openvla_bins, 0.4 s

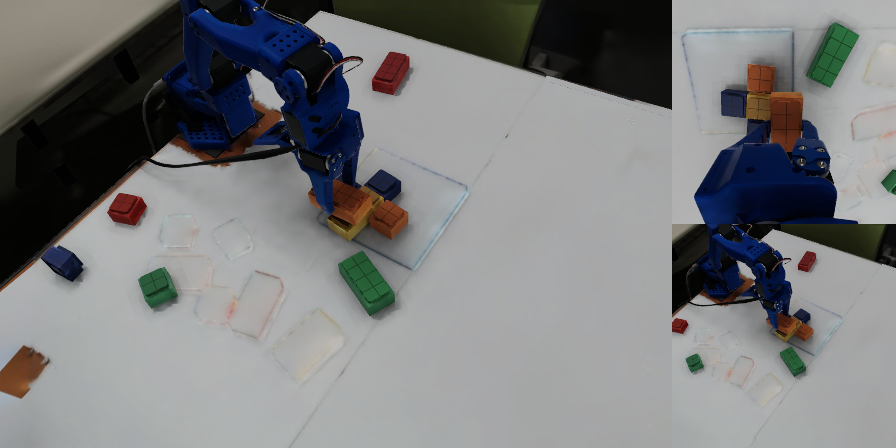R 4 -35 618, 18 63 76, -58 69 -43, 30. Camera 536, -11 -59 -80

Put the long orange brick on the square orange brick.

149 124 130 132 137 139 0
